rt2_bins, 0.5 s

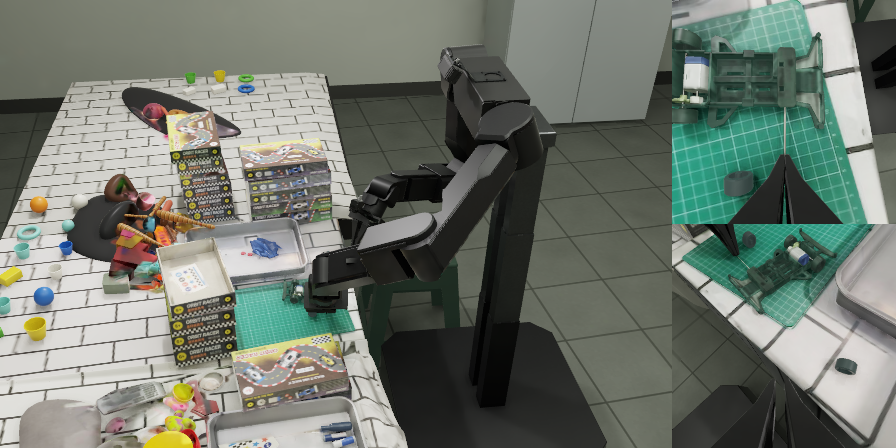R 323 42 56, 52 53 -67, 71 -71 -1, 7. L 418 240 22, -6 -50 -86, -99 12 0, 1. Camera 545 1630 1222, -9 -82 -56, -99 11 0

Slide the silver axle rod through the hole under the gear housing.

0 132 132 126 129 127 131 239 128 126 128 126 128 127 255
